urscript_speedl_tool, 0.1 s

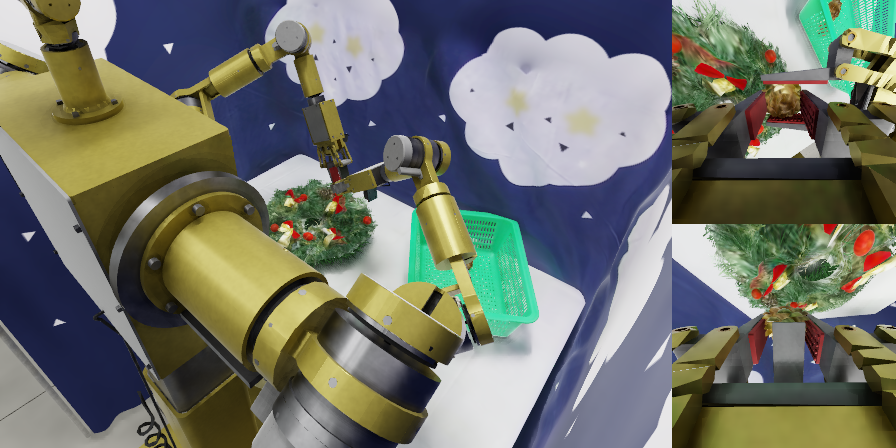R 16 632 887, -47 62 63, -80 0 -60, 36. L 15 625 886, 30 86 -41, 51 -50 -70, 36. Camera 813, 0 65 76, 100 0 0

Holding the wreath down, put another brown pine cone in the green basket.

speedl(in_tool([0.000, 0.000, 0.000, 0.00, 0.00, 0.00]), a=5) # right
rq_move(166) # right
speedl(in_tool([0.000, 0.000, 0.000, 0.00, 0.00, 0.00]), a=5) # left
rq_move(172) # left
